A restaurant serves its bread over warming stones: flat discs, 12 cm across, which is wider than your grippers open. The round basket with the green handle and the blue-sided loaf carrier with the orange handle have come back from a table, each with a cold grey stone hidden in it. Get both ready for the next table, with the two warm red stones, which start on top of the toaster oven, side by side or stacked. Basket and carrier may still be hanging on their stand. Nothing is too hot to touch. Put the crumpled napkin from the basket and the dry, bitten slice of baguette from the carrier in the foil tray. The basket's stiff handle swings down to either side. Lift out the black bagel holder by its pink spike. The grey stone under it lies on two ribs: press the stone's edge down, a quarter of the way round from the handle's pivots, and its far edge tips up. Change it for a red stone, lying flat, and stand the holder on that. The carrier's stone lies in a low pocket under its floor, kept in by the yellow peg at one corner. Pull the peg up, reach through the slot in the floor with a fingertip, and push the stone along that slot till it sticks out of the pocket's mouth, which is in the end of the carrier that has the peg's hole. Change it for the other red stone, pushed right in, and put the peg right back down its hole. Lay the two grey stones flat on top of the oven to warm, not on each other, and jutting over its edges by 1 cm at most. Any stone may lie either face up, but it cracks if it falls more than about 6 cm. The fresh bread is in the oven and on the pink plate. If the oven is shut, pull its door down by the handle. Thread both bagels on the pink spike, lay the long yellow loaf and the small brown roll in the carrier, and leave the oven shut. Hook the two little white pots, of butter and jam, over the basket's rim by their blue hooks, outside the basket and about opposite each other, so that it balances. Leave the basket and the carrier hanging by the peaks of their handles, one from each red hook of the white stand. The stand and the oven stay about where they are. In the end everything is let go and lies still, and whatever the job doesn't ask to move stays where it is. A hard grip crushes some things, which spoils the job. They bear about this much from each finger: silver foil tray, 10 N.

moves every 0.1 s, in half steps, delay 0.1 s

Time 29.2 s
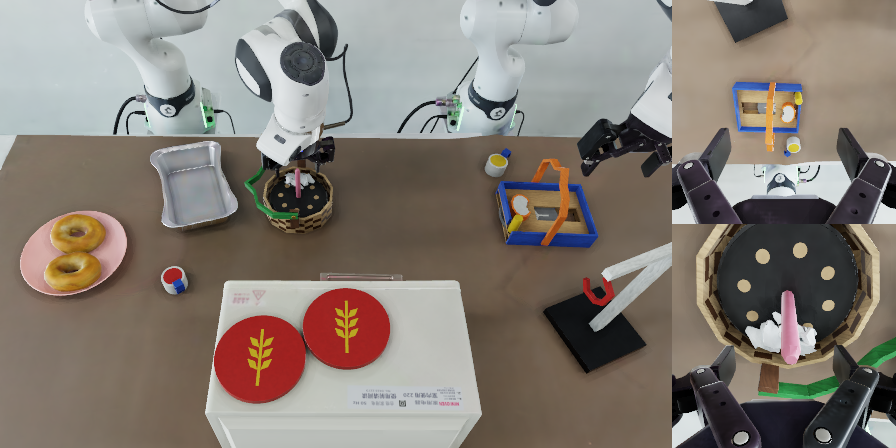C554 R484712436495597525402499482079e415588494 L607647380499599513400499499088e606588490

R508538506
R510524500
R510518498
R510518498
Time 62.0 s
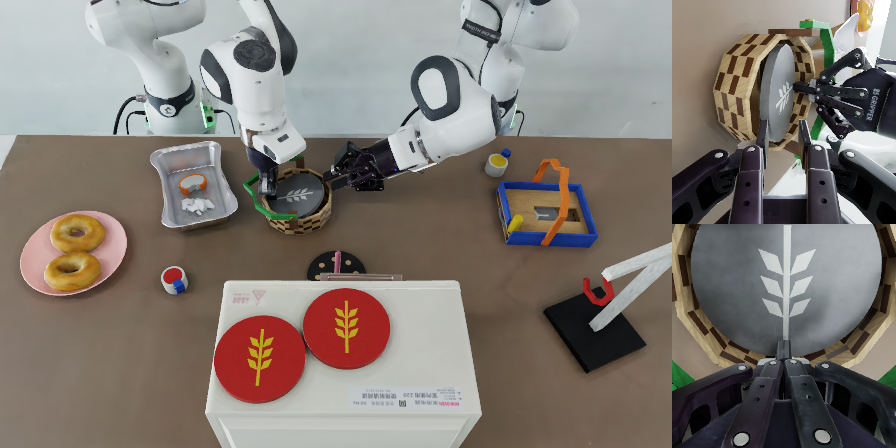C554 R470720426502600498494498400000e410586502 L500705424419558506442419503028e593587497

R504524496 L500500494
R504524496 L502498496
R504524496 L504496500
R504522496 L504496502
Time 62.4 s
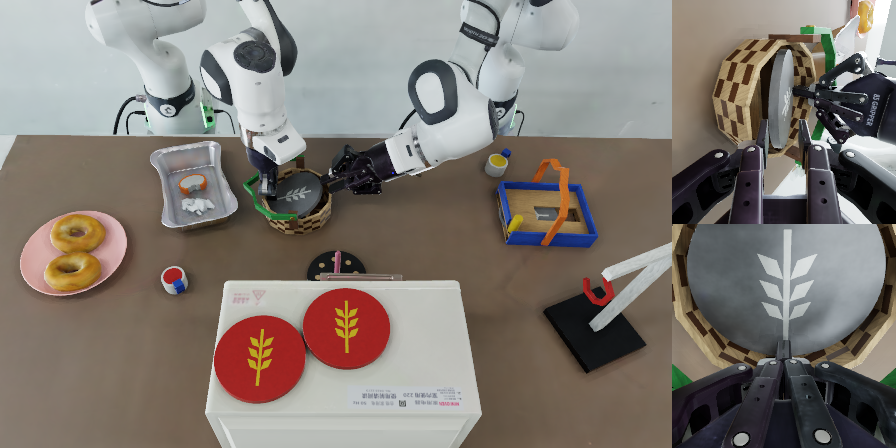C554 R470721426501600498494499400000e410586502 L499706423419558506442419503028e593588496

R504518498 L504496504
R504518498 L504496504
R504518498 L504496504
R504518498 L502496504
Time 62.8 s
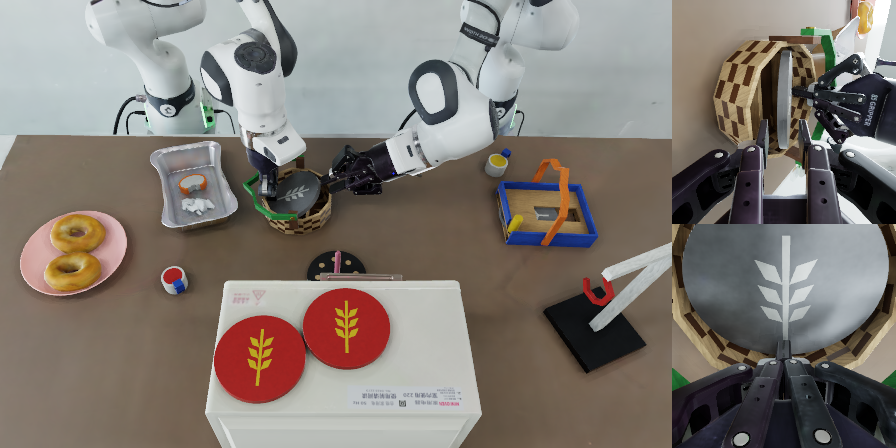C554 R470721426501600498494498400000e410586501 L500706423419558505442419503028e592588496

R504518498 L502496504
R504518498 L502496504
R504518498 L502496504
R504518498 L502496504
R504518498 L502496504
R504518498 L502496504
R504518498 L496502506
R504518498 L488510508498498500500
R504518498 L478516508
R504518498 L472524506
R504518498 L470534503
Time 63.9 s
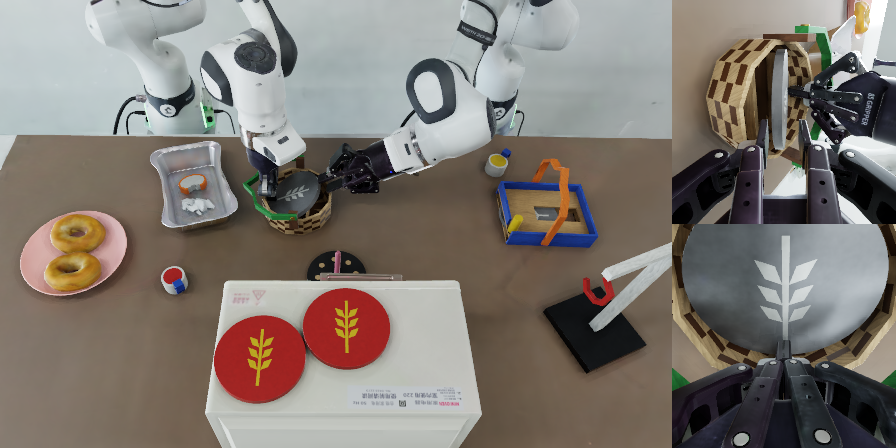C554 R470721426501600498494498400000e410586501 L497705424418557505443418504028e592588496

R504518498 L466540501
R504518498 L464544497
R504518498 L462544493
R504518498 L468536487
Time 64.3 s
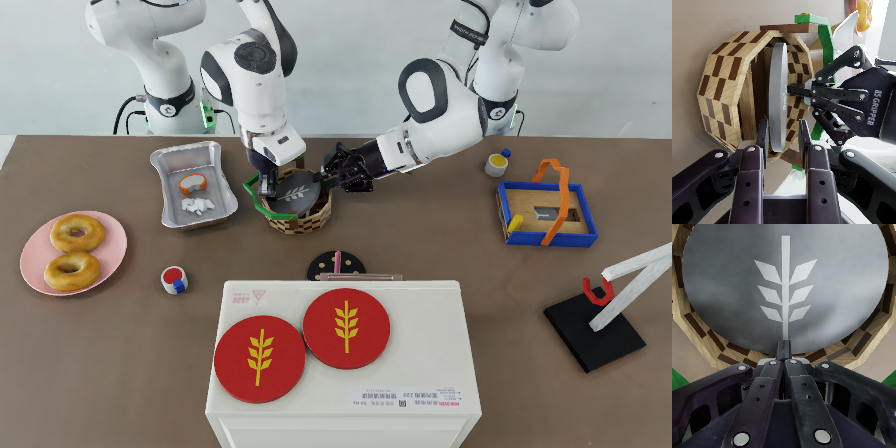C554 R470721426501600498494498400000e410586501 L495707426418557504443418504028e591588495

R504518498 L474530486
R504518498 L480524486
R504518498 L484522486
R504518498 L484520488500498498472
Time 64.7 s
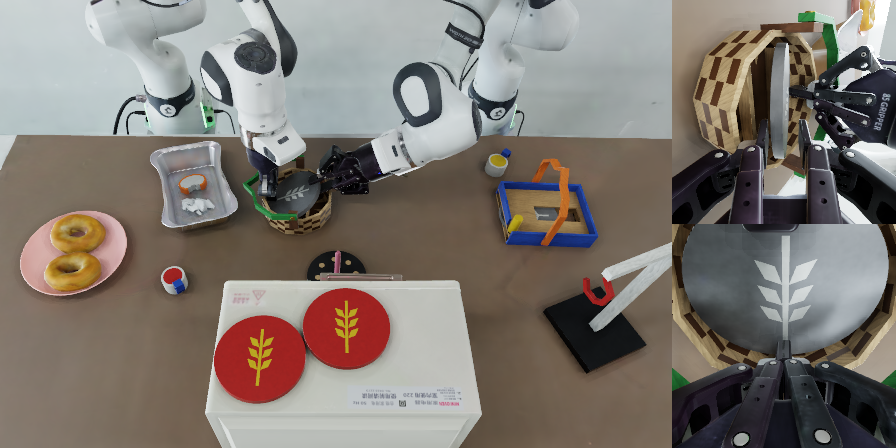C554 R470721426501600498494498400000e410586501 L493709426418557505443418504028e590589493

R504518498 L484520488500498498472
R504518498 L486518490502500498473
R506518498 L484512494502500500488
R508518500 L486510496502500500489
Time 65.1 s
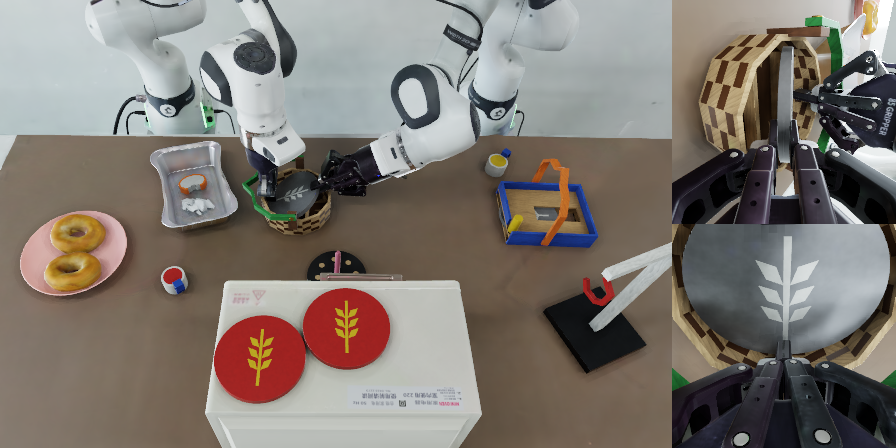C554 R470721426501600498493498400000e410586501 L493710425419558504442419504011e589590492

R508518500 L486510498502500500489
R510518500 L488510498502500500489
R510518500 L488510498
R510518500 L488510498
R510518500 L488510498
R510518500 L488510498
R510518500 L488510498
R510518500 L488510498
R510518500 L488510498
R510518500 L488510498
R510518500 L488510498
R510518500 L488510498
R510492500 L488510498
R512468500 L488510498
R516428500 L508498496
R518392500 L530484497
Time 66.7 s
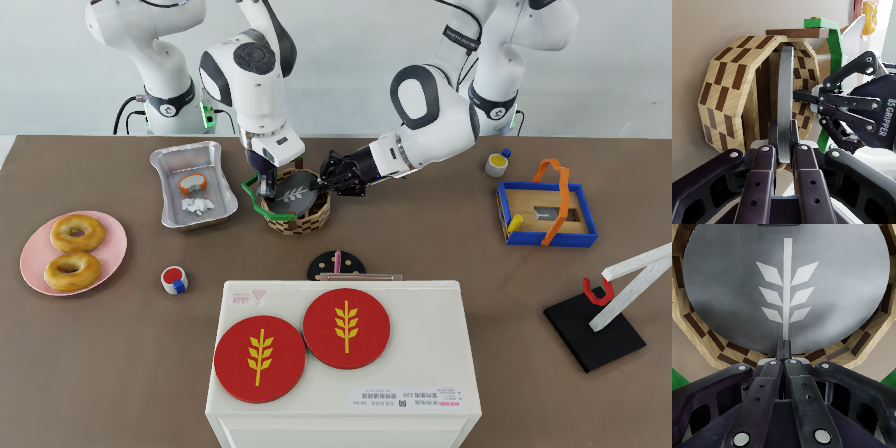C554 R470721426501600499493499400000e410586502 L492710424418558504442418504011e589590491

R512360494502508498500 L558470497
R502340492500514498500 L584454497
R476328476500538496500 L604438502
R455326459500558494500 L616426510
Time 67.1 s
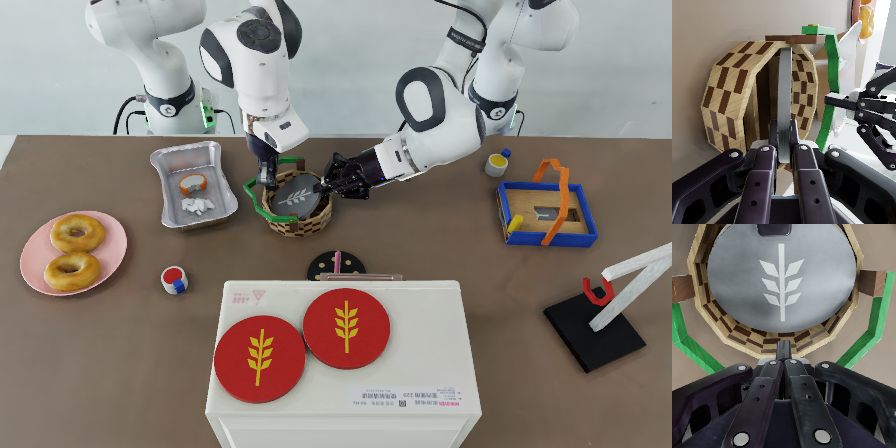C554 R470706422498600499489499401000e408585507 L496709421418557503443418504011e590589492

R445336449502566494500 L618414516
R443350447504566492500 L614410522
R461382463504552492500 L600396508502494500490
R478410478504540492500 L588386493502488502490
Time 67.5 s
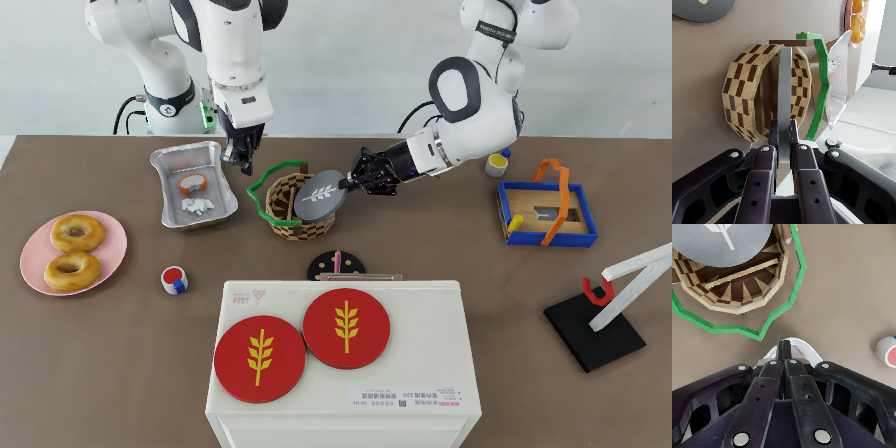C554 R460683411498600497456497411000e404585514 L510698417418557502443418504011e597586501

R496442498504524492500 L575364465502480504490
R508460510504512494500 L565346443502474506490
R512470516506504494500 L559334421502470506490
R512474518506502494500 L556330407500468508490
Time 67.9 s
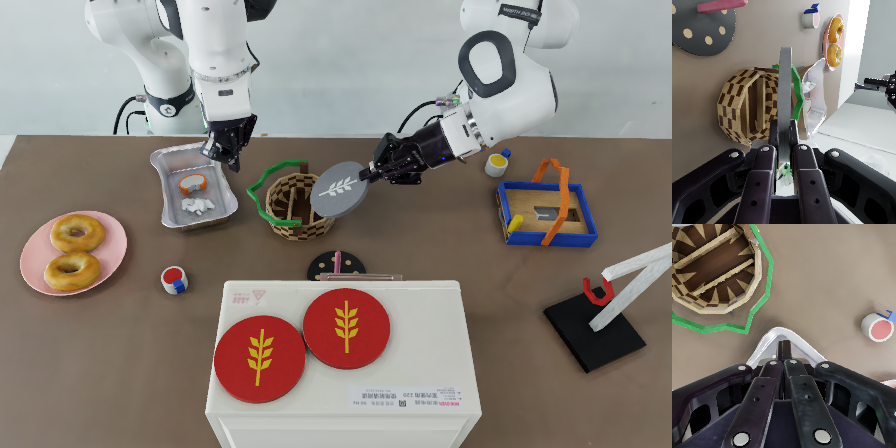C554 R458679409498600497447497415000e404585514 L518679406417554490446416498011e601585510

R514474518504502494500 L558348387500468508490
R514474516504502494500 L562370369500466508490
R514476516504502494500 L567408349500464506490
R510480514 L567440331500464506490
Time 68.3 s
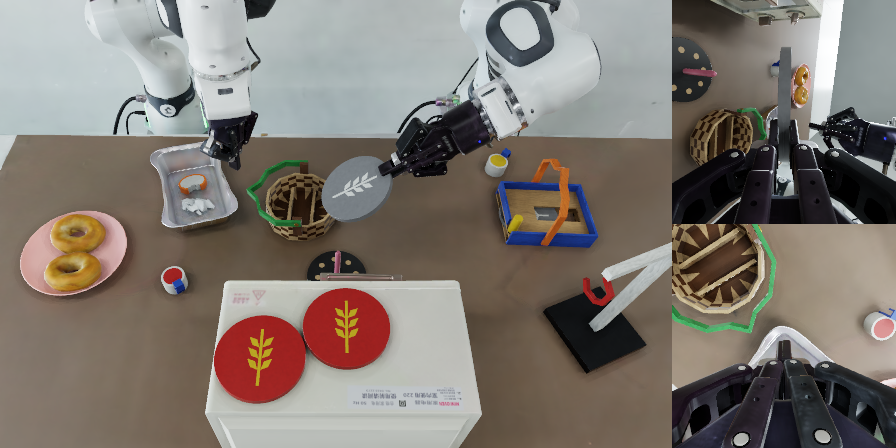C554 R458677410499600499446499416000e403585514 L525657386417548474452413491011e602585510

R506488510 L563472315502466506490
R502494508 L559490303502466508490
R500500504 L557498295502464512490
R498504502 L556496293500464512490
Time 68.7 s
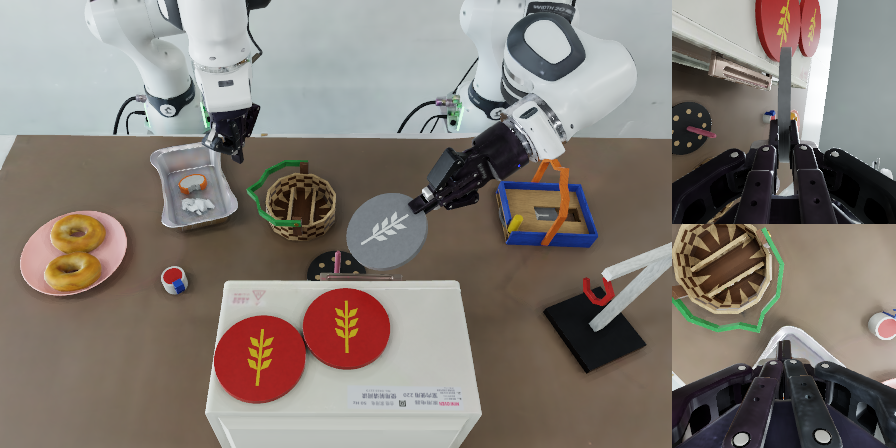C554 R460675411500600500446500416000e403585515 L534655360422546458456411484011e600587497

R498506502 L553490303500466512490
R498506502 L551482311498468512490
R498506502 L545480345498474512490
R498506502 L538482375498478512490
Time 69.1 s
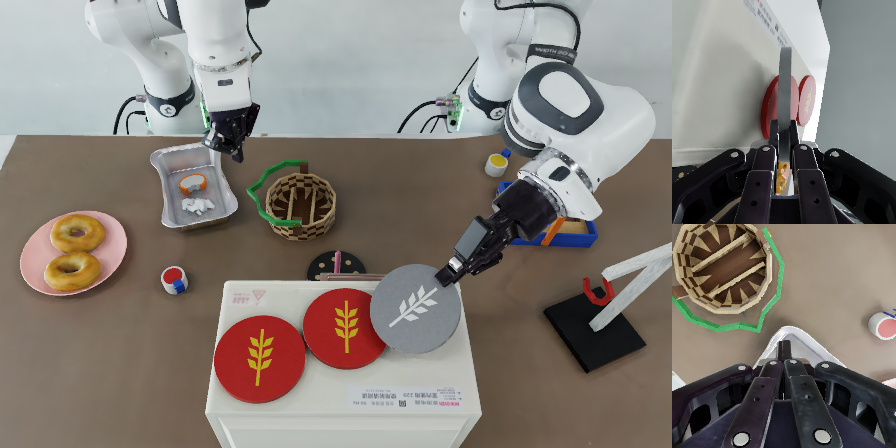C554 R459675411500600500446500416000e403585515 L540657332428543446462410479011e598594479

R498504500 L527494420500486510490
L521504454500490508490
L516496480500494506490
L516484492
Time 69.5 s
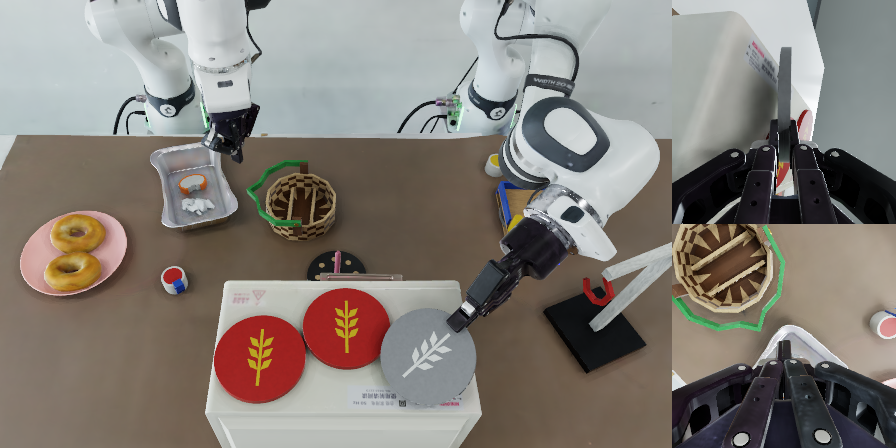C554 R459675411500600500446500416000e403585515 L542662322430541442466409477011e597599470

L516474496
L516468498
L516470498
L514474502
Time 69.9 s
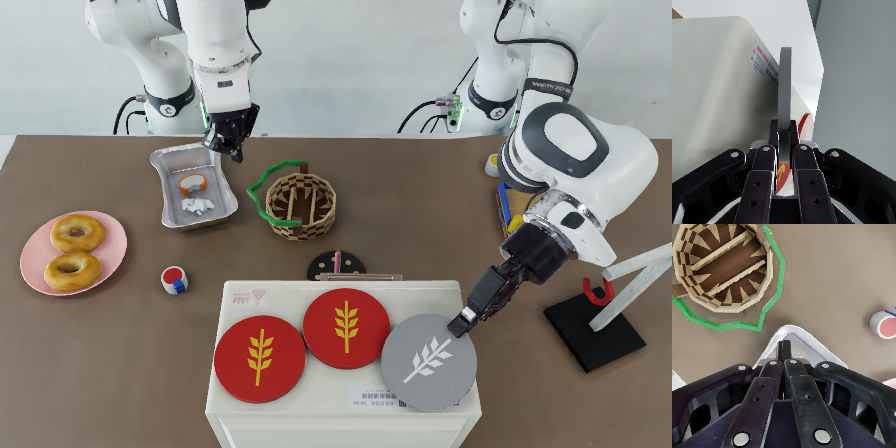C554 R459675411500600500446500416000e403585515 L543661322430540441467409477011e597599469

L510480506
L504486510
L498492512
L496498512
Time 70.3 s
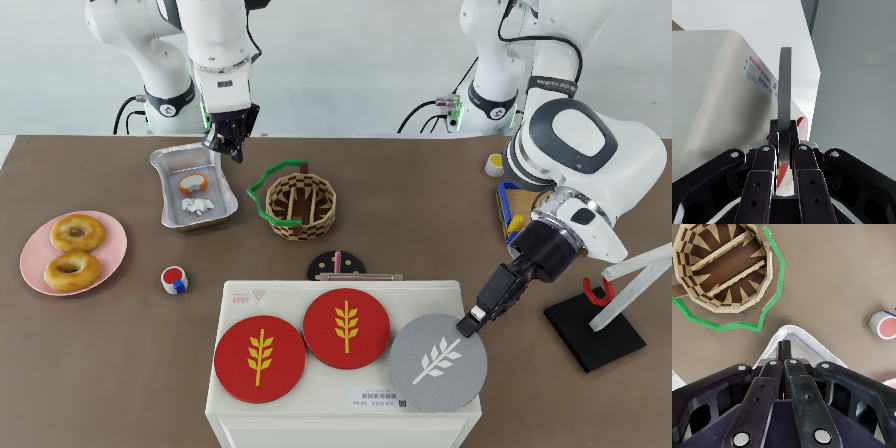C554 R459675411500600500446500416000e403585515 L544659321430539440468408478011e598599469

L498502512
L500506510
L502506508
L502504506
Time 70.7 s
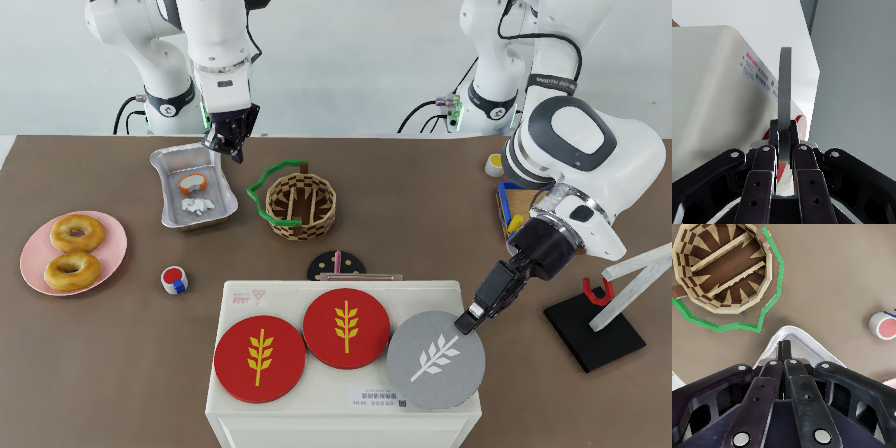C554 R459675411500600500446500416000e403585515 L544658322430539440468408478011e598598470

L500500504
hold
hold
hold
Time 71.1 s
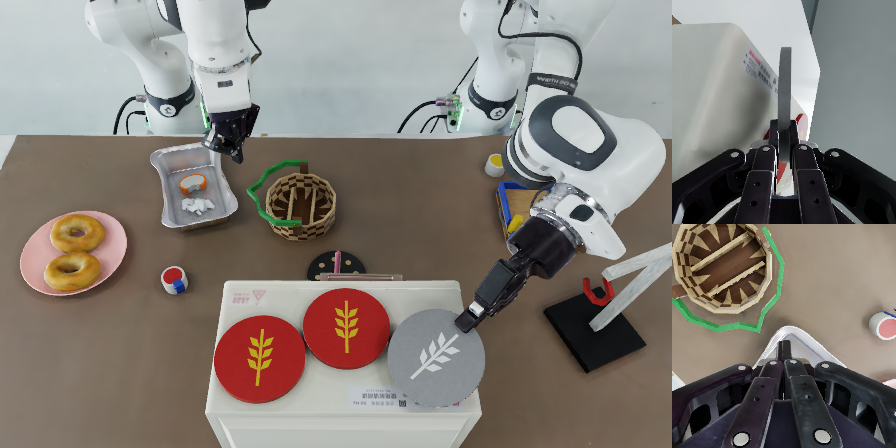C554 R459675411500600500446500416000e403585515 L544659322430539441468408477011e598598470

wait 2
L502510498
L502518498
L502522498
L500524496498502500490
L500518494
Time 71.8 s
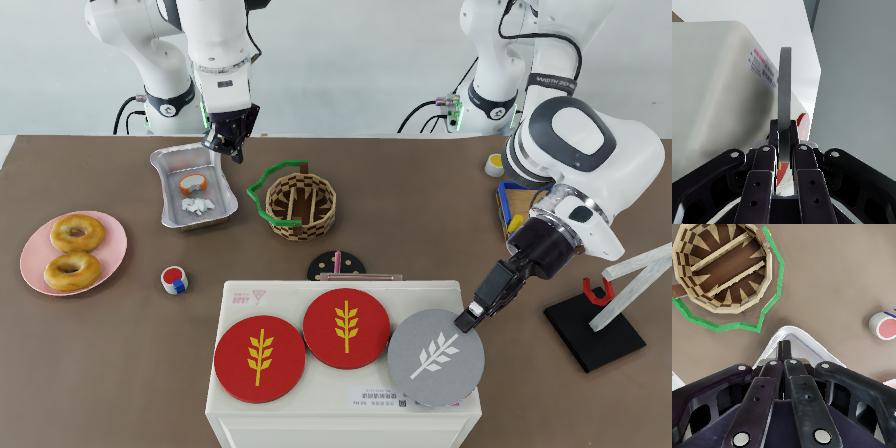C554 R459675411500600500446500416000e403585515 L544660323430539441468408477011e598598471

L500514492
L496516486502500494526
L494520484508500488526
L490528480514500480526
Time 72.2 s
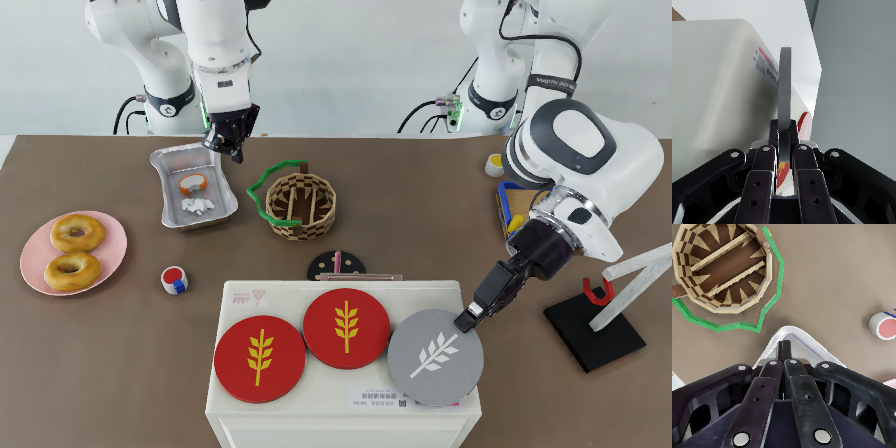C554 R459675411500600500446500416000e403585515 L544662324429540442467409477020e598598470

L488530474518498476517
L487530464518496474500
L485534458518494472500
L487536454516494472500
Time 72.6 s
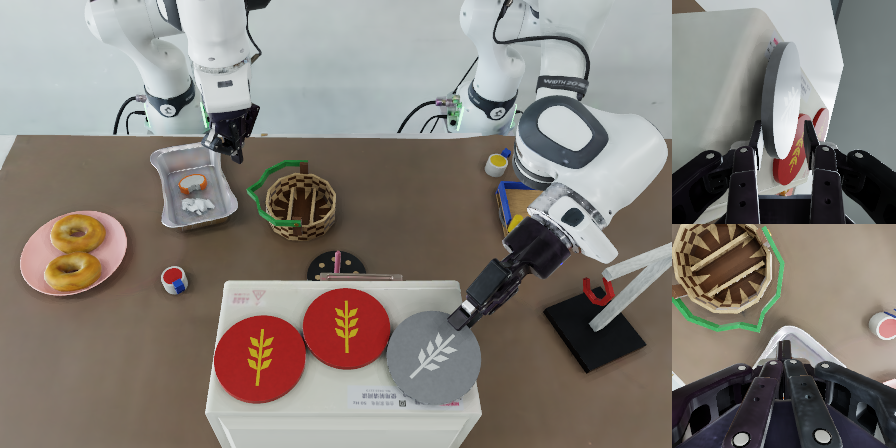C554 R459675411500600500446500416000e403585515 L543664325434554448456416468036e597599470

L489538454514494474500
L501530464508494480500
L512524474504496488500
L520516484502496492500
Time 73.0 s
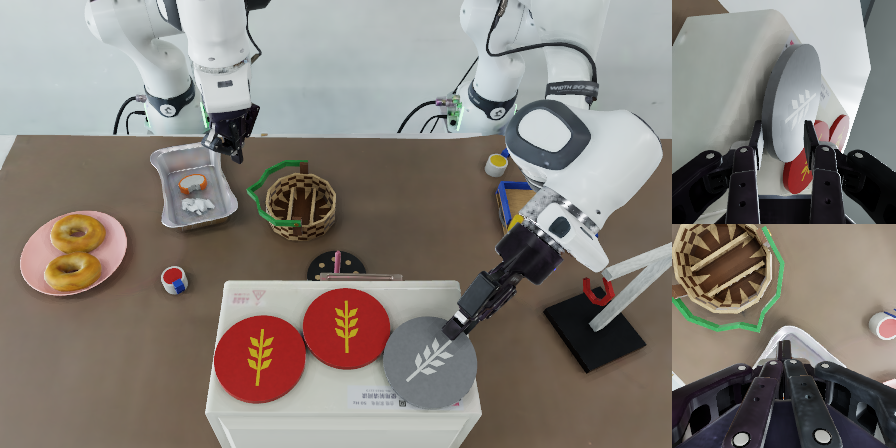C554 R459675411500600500446500416000e403585515 L543667323439562451450422463037e595600468

L524514492500496492500
L522492498500498494500
L522470506500498494500
L514444510498502488524
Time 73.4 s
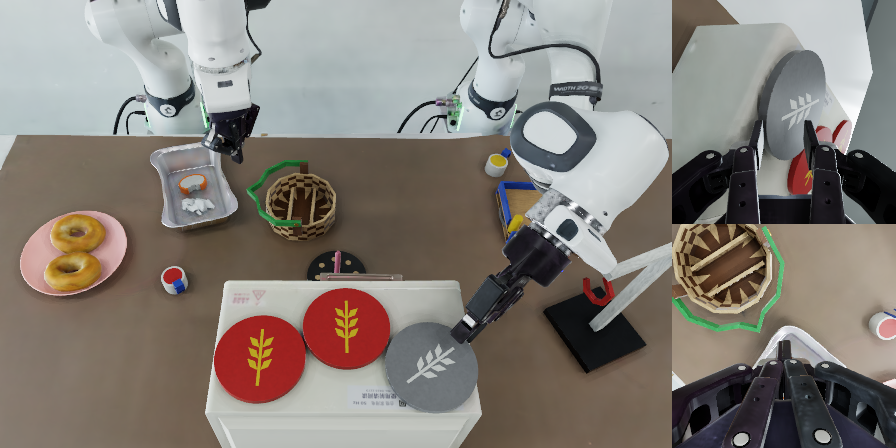C554 R459675411500600500446500416000e403585515 L546667323440563450450422462037e595600469

L506430514496504480524
L474450500491508462524
L440476483485510448511
L397504460477514430500
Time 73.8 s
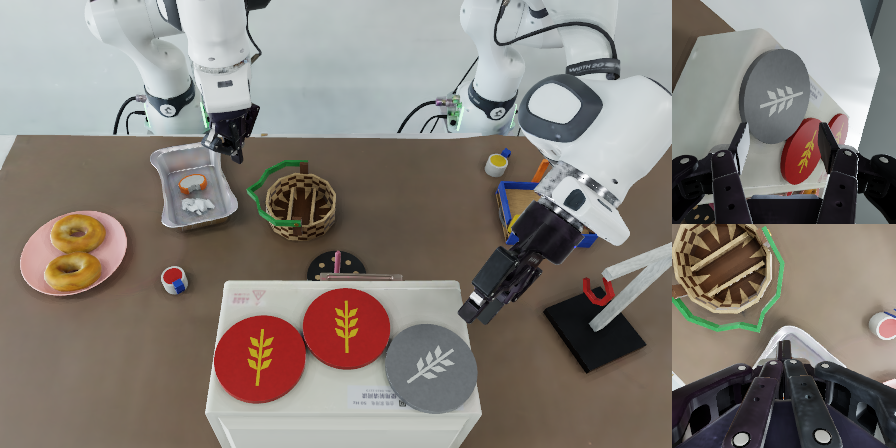C554 R459675411500600500446500416000e403585515 L547658325446568450440427467060e595598472

L367520436467518415500
L349528413462520407500
L340532399458524405500
L350530395459522411500
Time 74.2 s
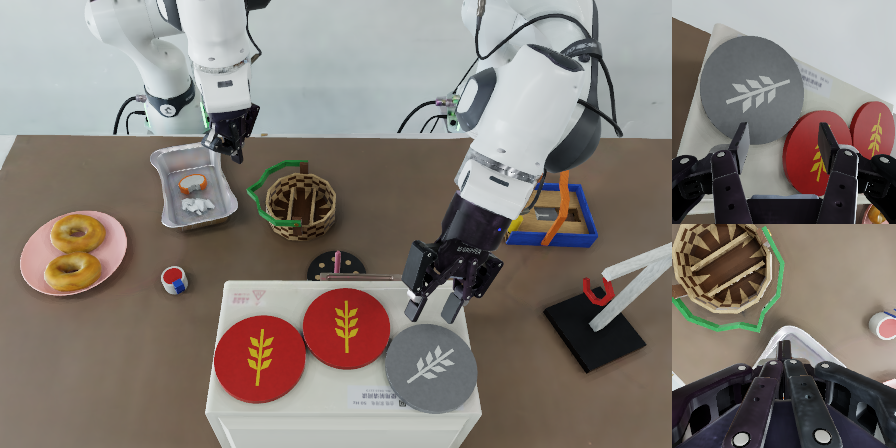C554 R459675411500600500446500416000e403585515 L528659322475580445409461484060e583604469

L362526402461522417500
L389516416467516433500
L411506430471512449500
L441496447479506468500
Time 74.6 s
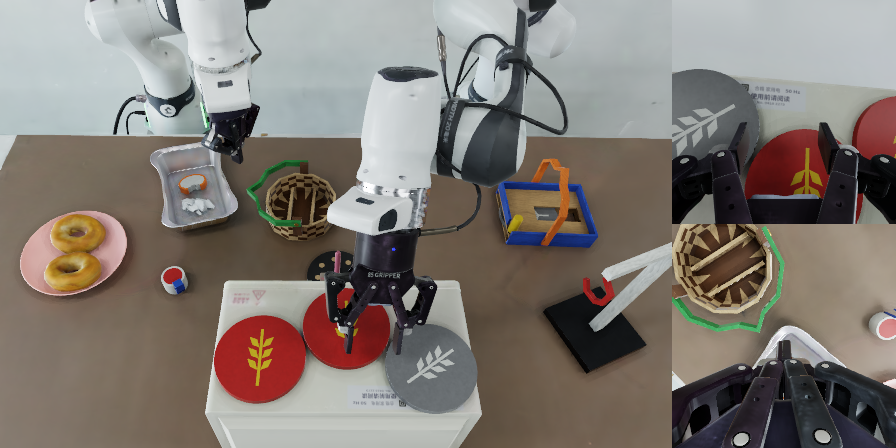C554 R459675411500600500446500416000e403585515 L513664313495578437400492498060e569617462

L461490461482504480500
L472488474486502486500
L474488482488502490500
L474492486490502490500
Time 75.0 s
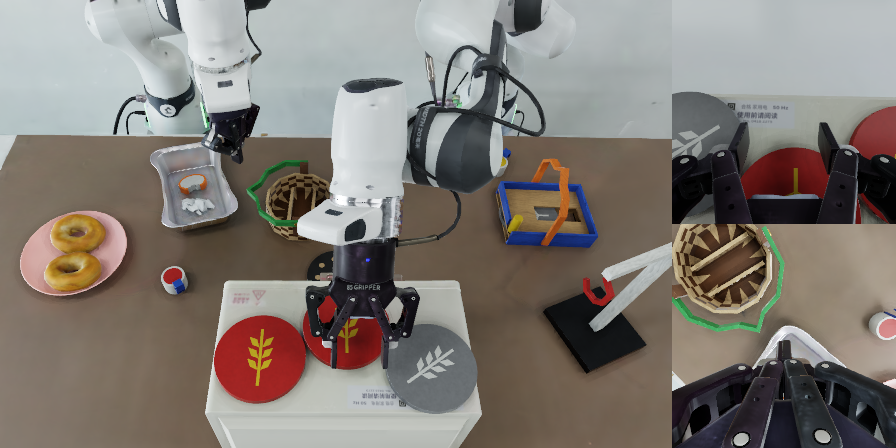C554 R459675411500600500446500416000e403585515 L511664310499576435400497498060e566623458

L472496488490502492500
L472498488490502494500
L474494490492500496500
L482488494494500500500
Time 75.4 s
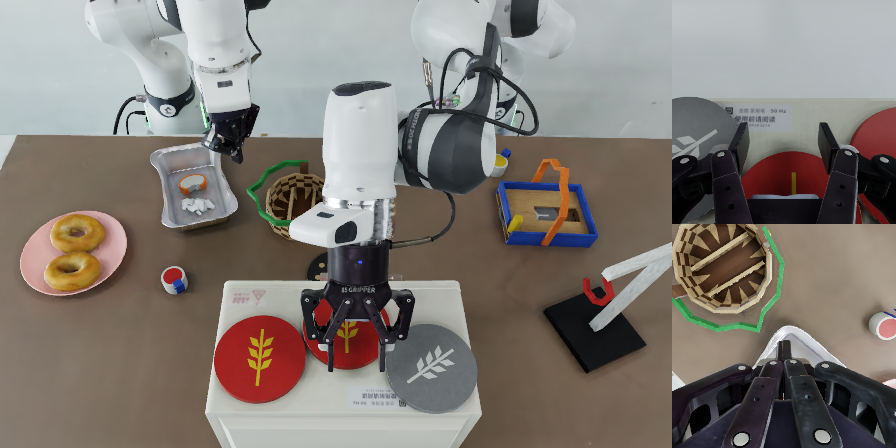C554 R459675411500600500446500416000e403585515 L509665309501575434400501499060e565625458

L490486496
L500488500
L506492502
L506498502
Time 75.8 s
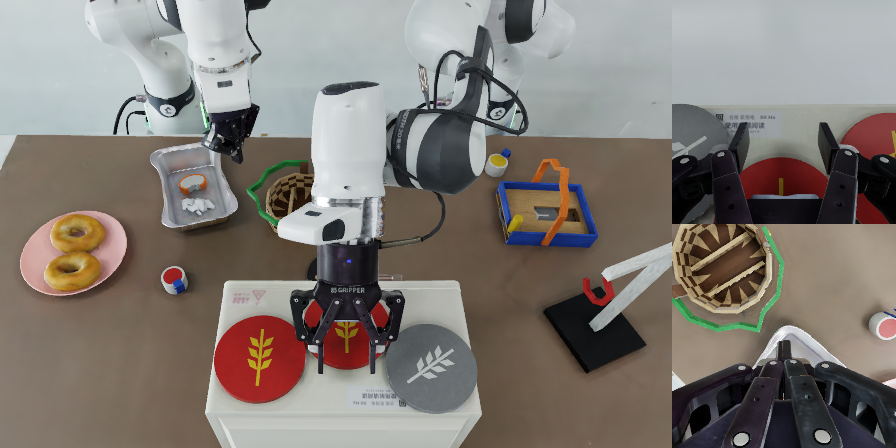C554 R459675411500600500446500416000e403585515 L507663308501573431400501500060e563628457

L504502504
L504502504
L504502504
L504502504
L502502504
L502502506
L500502506
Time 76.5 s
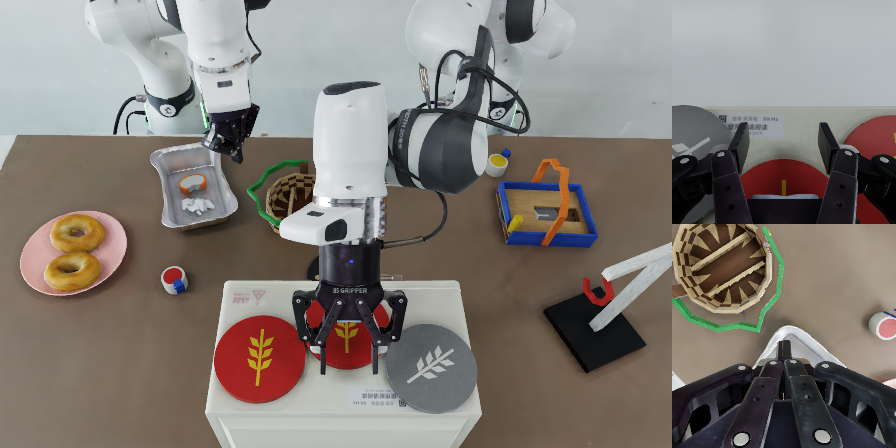C554 R459675411500600500446500416000e403585515 L508663308501573432400501499060e564627457

L500502506
L500502506
L500520506
L502536504
L500546502
L498550500
L496542498
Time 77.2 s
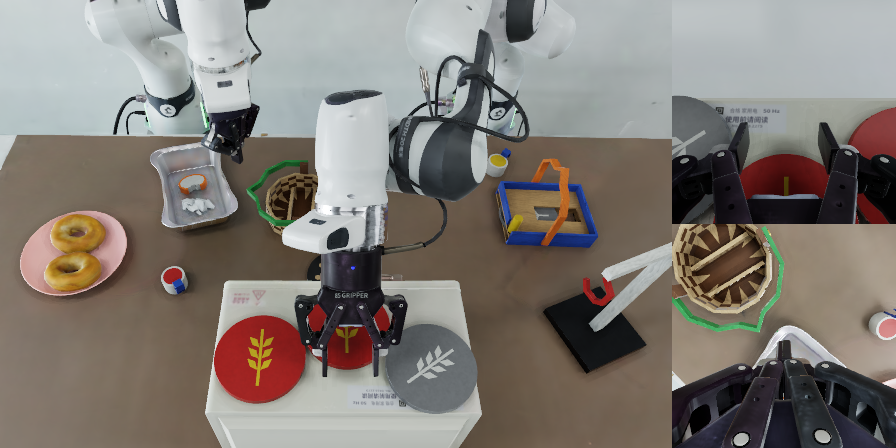C554 R459675411500600500446500416000e403585515 L508668309501574433400501499060e564627457

L496534498
L496518498
L494508496494500498500
L496502498
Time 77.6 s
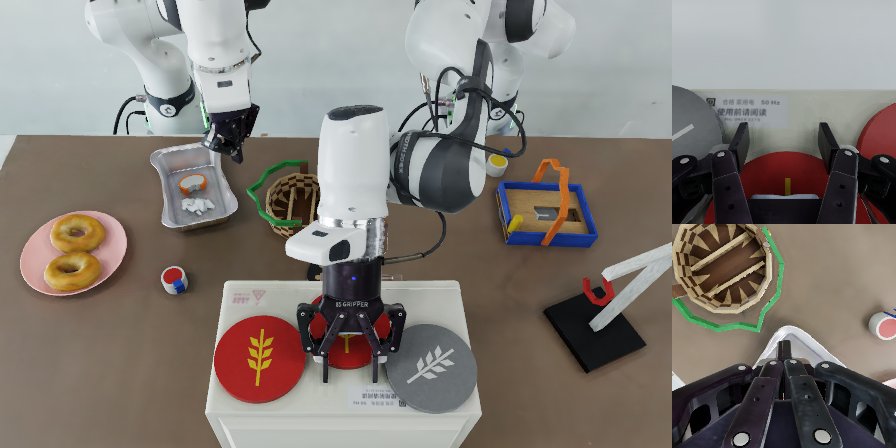C554 R459675411500600500446500416000e403585515 L508673309501575433400500499060e563627457

L496502498
L496504510
L496504522
L497504536
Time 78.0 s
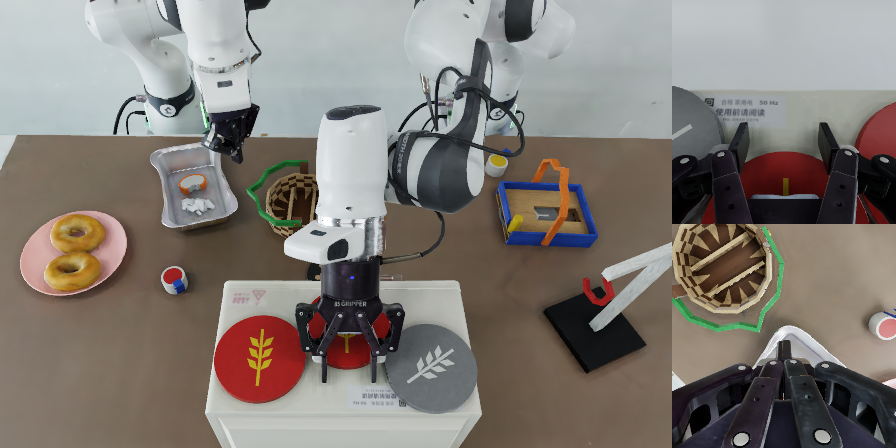C554 R459675411500600500446500416000e403585515 L508673309501573432400500499060e563626458

L501506548
L505506556
L507506560
L509506560
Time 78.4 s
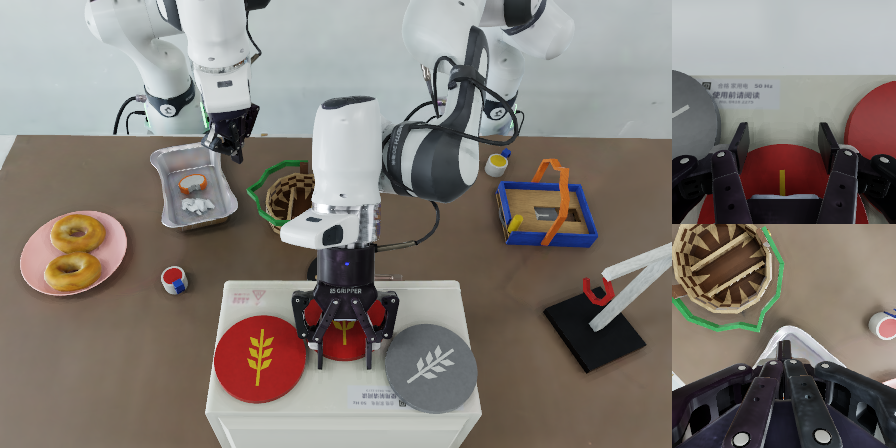C554 R459675411500600500446500416000e403585515 L506673314501573431400501499060e563621462

L509508560
L511508552
L511508546
L509506532
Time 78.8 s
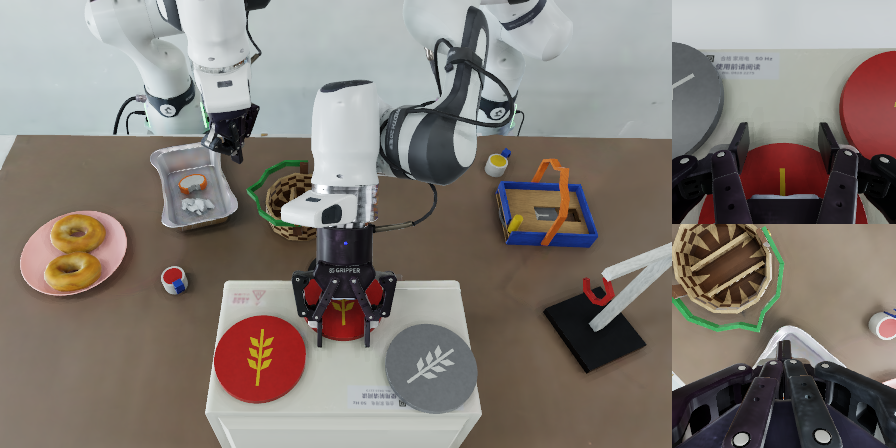C554 R459675411500600500446500416000e403585515 L506673323501573432400501499060e563614468

L510506518
L508506508
L508506502
L508504500
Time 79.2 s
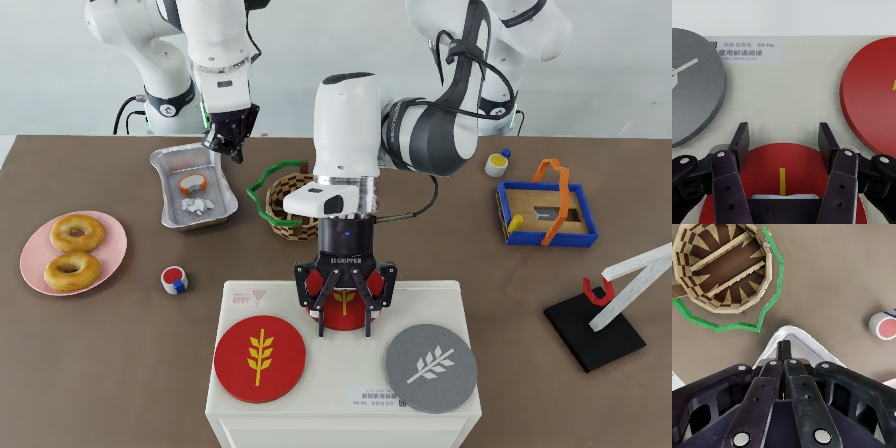C554 R459675411500600500446500416000e403585515 L507673325501574432400500500060e564612471

L508504498
L508504500
L506504498
L506504498
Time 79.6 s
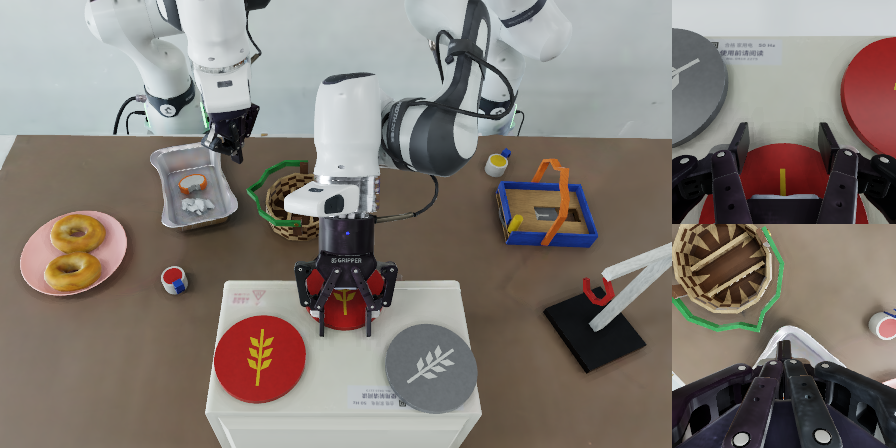C554 R459675411500600500446500416000e403585515 L507673325501573432400501499060e563612471

L504504500
L502504500
hold
hold
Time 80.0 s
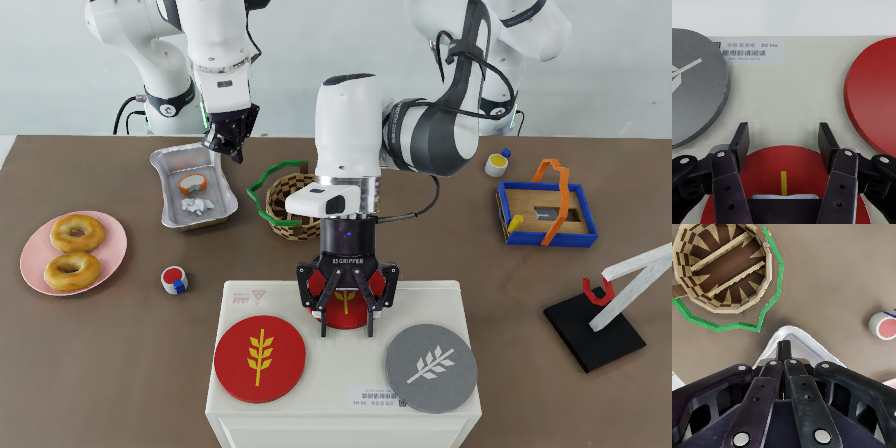C554 R459675411500600500446500416000e403585515 L508674325501573431400501499060e564612471

R484486496500510500500 L500480494
R468470491500522500500 L500456490
R436438481500546500500 L498426492498504494468
R412410477502566500500 L492396494494508488468
R395386468502580500500 L484380528483520466468
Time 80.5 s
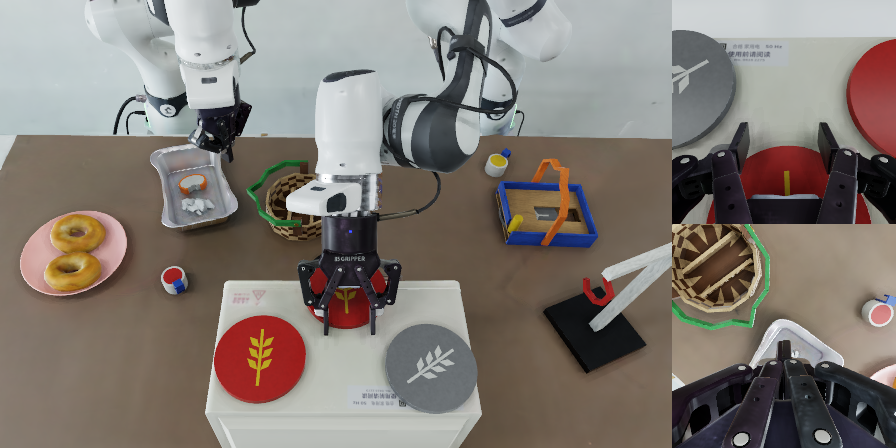C554 R452670409500600499433499426000e402585518 L509670325503573432400503499045e564610473

R387374464502586500500 L475380564473530446483
R399384464502580500500 L462404609467538425500
R411398466504572500500 L459434647465538413500
R436426473504556500500 L463462663470534409500
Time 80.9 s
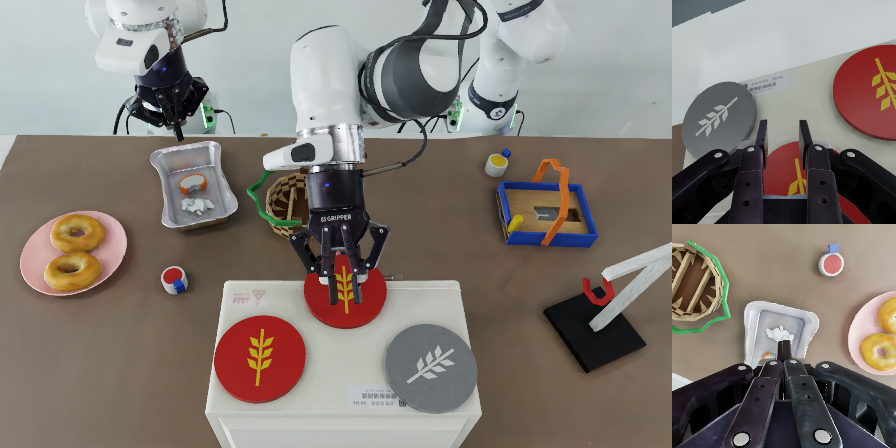C554 R437655405501600498411500454000e401585521 L506656333513559420407535510028e564605481

R454448477504542502500 L467476663472530410500
R476470484504528502500 L476488636477522422500
R490484488506516502500 L482494604481516432500
R498492490506510502500 L491522562483510434500
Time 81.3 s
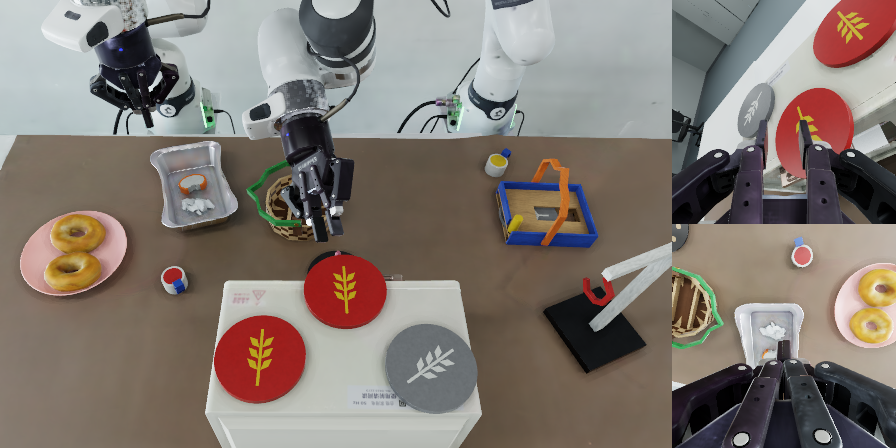C554 R429647403501600497404501472000e402585521 L500656359525534409440579513028e563599497

R500496490506508502500 L495548532483508430500
R500496488504506502500 L494574512483504422500
R500496488504506502500 L486592502483500414500
R500498488504504502500 L476580496483500426500
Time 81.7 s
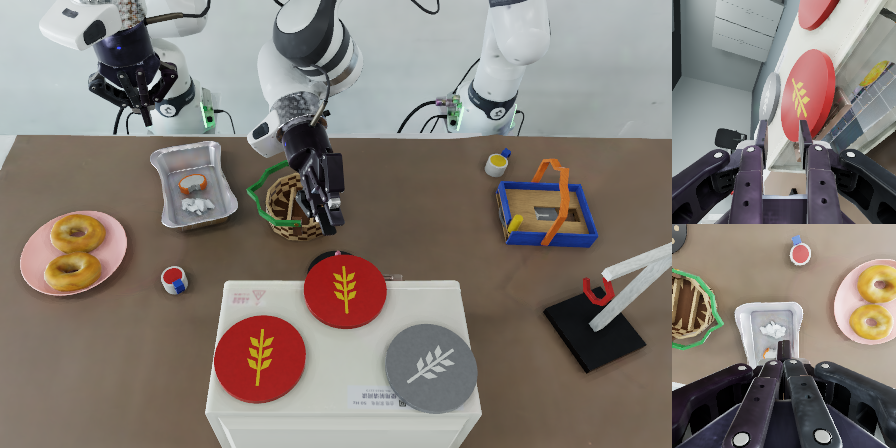C554 R429646403501600498403500474000e402585521 L504667365532518407473596509028e558602501

R502500488 L466560493485500440500
R504502490 L464526489489500464500
R504502494 L462494485492500480500
R504500498 L462472485494502492500
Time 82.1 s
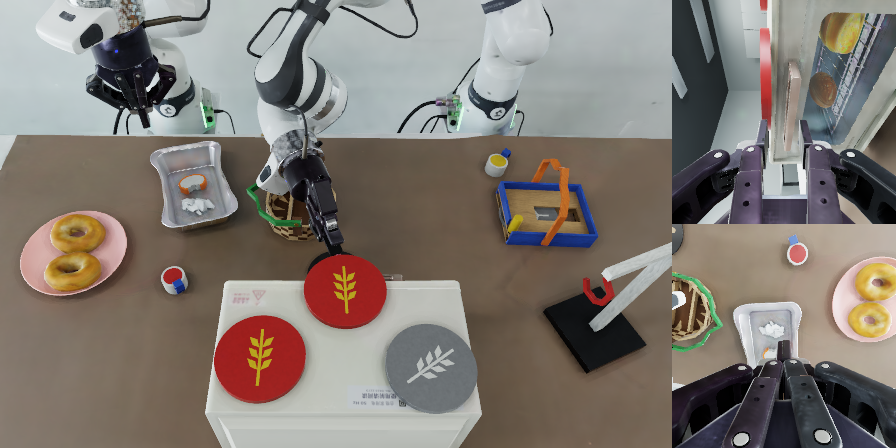C554 R429646401500600499403500476000e402585519 L504679366535505407497600504028e548610502

L464466485
R500498504 L468470485
R500498504 L470472487
R498500504 L474478488
